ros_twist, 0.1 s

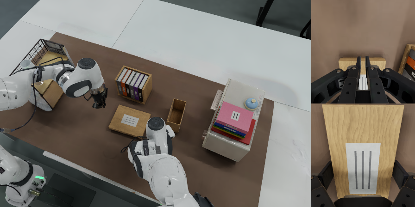R 364 -197 9, 0 0 -100, 9 -100 0, 87. L 459 150 129, 0 0 -100, 100 6 0, 11. Camera 5 -341 1189, 46 19 -87, 38 -93 0

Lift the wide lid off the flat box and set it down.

right_twist: {linear: {x: 0.000, y: 0.000, z: 0.034}, angular: {x: 0.00, y: 0.00, z: 0.00}}
right_gripper: {position: 0.088}
left_twist: {linear: {x: 0.001, y: -0.013, z: -0.034}, angular: {x: 0.00, y: 0.00, z: 0.00}}
left_gripper: {position: 0.012}
